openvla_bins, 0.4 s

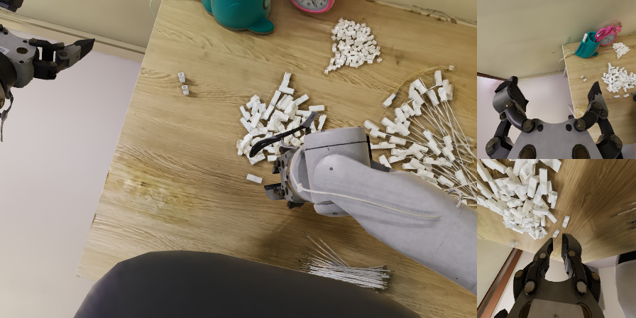R 66 31 994, -23 6 97, 16 99 -2, 16. L -253 -180 813, 30 -63 71, 92 38 -4, 121. Camera 1041, 0 -18 -98

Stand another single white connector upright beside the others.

134 135 135 113 119 147 34 128 128 128 128 128 128 255
